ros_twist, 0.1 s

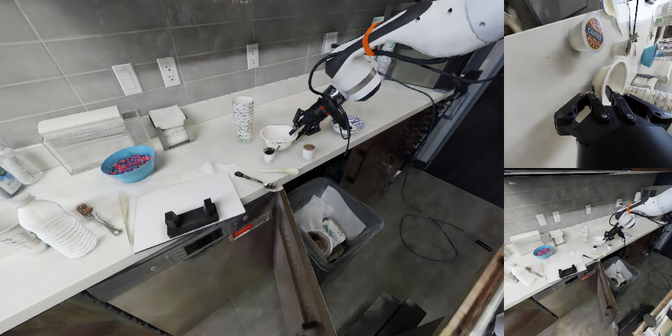R 744 -22 44, 29 62 -73, 31 66 69, 31. Camera 245 466 451, 67 -37 -65, -52 -85 -5

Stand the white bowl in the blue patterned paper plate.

twist: {linear: {x: -0.001, y: -0.001, z: 0.005}, angular: {x: 0.00, y: 0.00, z: 0.00}}
gripper: {position: 0.029}
